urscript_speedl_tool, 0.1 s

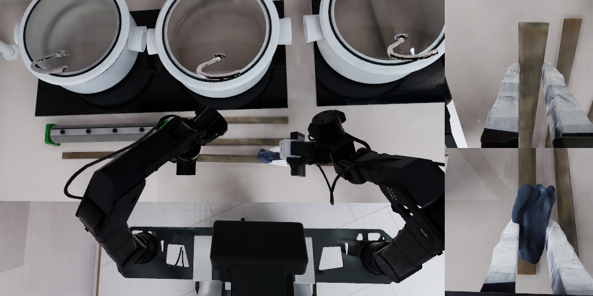R 45 796 100, -84 54 1, 3 2 100, 25. L -184 777 99, -23 97 0, 1 0 100, 21. Camera 851, -11 98 15, 99 11 0

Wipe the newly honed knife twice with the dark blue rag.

speedl(in_tool([0.157, 0.006, 0.201, -0.03, -0.05, -0.04]), a=5) # right
rq_move(255) # right
speedl(in_tool([0.000, 0.000, 0.000, 0.00, 0.00, 0.00]), a=5) # left
rq_move(255) # left
